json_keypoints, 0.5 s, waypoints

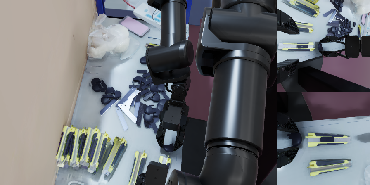R 107 157 29, 2 37 -93, 100 -4 0, 35. L 113 319 113, -3 -73 -68, -100 4 -1, 60. Camera 80 704 1107, 13 -56 -82, -97 -23 0
{"right": {"points": [104.8, 112.2, 140.3, 79.3, 157.7, 28.8, 134.5, 155.7, 29.0]}, "left": {"points": [115.7, 407.0, 194.4, 72.6, 320.7, 112.6, 152.6, 317.4, 113.0]}}

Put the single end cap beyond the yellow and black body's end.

{"right": {"points": [104.6, 114.5, 130.5, 86.3, 159.3, 18.9, 126.6, 158.0, 19.0]}, "left": {"points": [117.0, 407.7, 193.4, 73.3, 320.7, 112.6, 153.4, 317.5, 112.5]}}
